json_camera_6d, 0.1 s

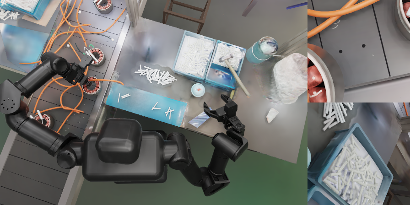R 310 -25 1054, -33 -66 67, 92 -39 7, 94. L -413 -121 1215, -1 14 99, 85 52 -6, 29. Camera 1268, 0 -14 -99
{"right": {"position": [0.310, -0.025, 1.054], "rotation": [-0.219, -0.639, -0.738, 0.917, -0.393, 0.067], "gripper": 0.094}, "left": {"position": [-0.413, -0.121, 1.215], "rotation": [0.525, -0.842, 0.125, 0.851, 0.521, -0.062], "gripper": 0.029}}

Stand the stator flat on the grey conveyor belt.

{"right": {"position": [0.310, -0.025, 1.054], "rotation": [-0.219, -0.639, -0.738, 0.917, -0.393, 0.067], "gripper": 0.094}, "left": {"position": [-0.468, -0.140, 1.212], "rotation": [0.473, -0.873, 0.118, 0.881, 0.469, -0.061], "gripper": 0.000}}
